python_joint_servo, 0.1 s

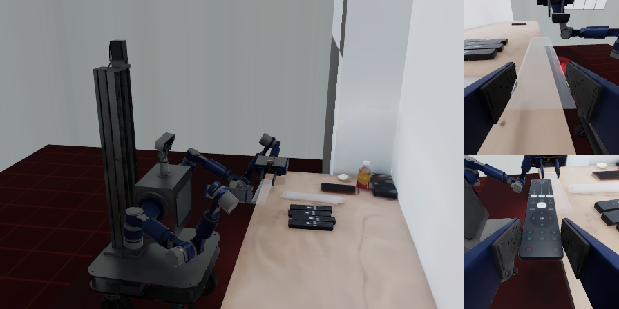R joints -6 57 93 -67 98 128 -33, 468 -291 107, 9 86 -50, 99 -11 0, 41. L joints -156 -101 96 -82 -75 95 30, 537 26 49, -3 -97 -24, -100 3 0, 52. Torso joints 0. Base. Camera 769 -1820 856, -20 92 -34, 98 21 0
right.servo_j([-0.107, 1.004, 1.616, -1.163, 1.705, 2.237, -0.579])
right.gripper.move(0.041)
left.servo_j([-2.730, -1.759, 1.680, -1.436, -1.306, 1.664, 0.528])
left.gripper.move(0.052)
torso.move(0.000)
base.move(0.000, 0.000, 0.000)

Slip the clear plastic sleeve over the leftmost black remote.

right.gripper.move(0.000)
left.servo_j([-2.732, -1.741, 1.663, -1.440, -1.334, 1.691, 0.530])
left.gripper.move(0.011)
